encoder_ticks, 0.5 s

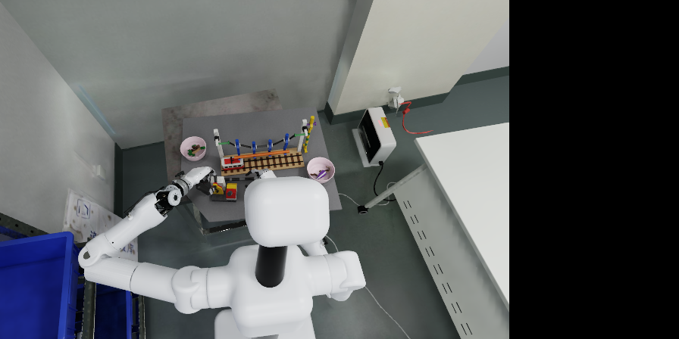R joints -4 -6 21 -113 38 -6 5, 408 31 117, 15 99 0, 82 -12 56, 36, tips -39 122 190, -44 176 207, -50 121 152, -70 125 143, -91 131 136. L joints -64 68 -56 -127 19 38 -24, 399 153 121, -10 -64 -76, 99 -15 0, 10, tips 22 105 200, 22 152 212, 33 118 159, 55 122 155, 77 127 151. Camera -101 28 1124, 48 -3 -88, -11 -99 -2
1999,1982,2282,759,2481,1982,2100,36,-39,122,190,-44,176,207,-50,121,152,-70,125,143,-91,131,136,1321,2819,1410,599,2259,2483,1778,10,22,105,200,22,152,212,33,118,159,55,122,155,77,127,151

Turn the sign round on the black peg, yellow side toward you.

1999,1982,2282,759,2481,1982,2100,42,-39,122,190,-44,175,207,-50,121,152,-70,125,143,-91,131,136,1322,2811,1404,611,2251,2477,1781,0,22,105,201,22,152,212,33,118,159,55,122,155,77,127,151
